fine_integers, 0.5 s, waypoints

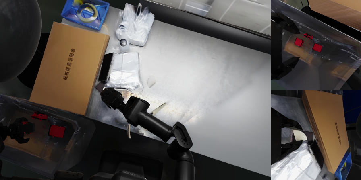R 460 224 21, 32 57 -75, 88 -47 2, 44. L 164 632 -4, 3 -9 -100, -94 -34 0, 94. Camera 315 15 1502, 13 3 -99, 19 -98 -1
46007,22407,2077,-22720,-13785,-8655,4377,16397,63177,-386,25253,-17700,1134,9429

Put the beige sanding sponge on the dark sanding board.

45735,22383,1754,-22748,-13823,-8593,2566,16396,63153,-380,25230,-17715,1150,9440
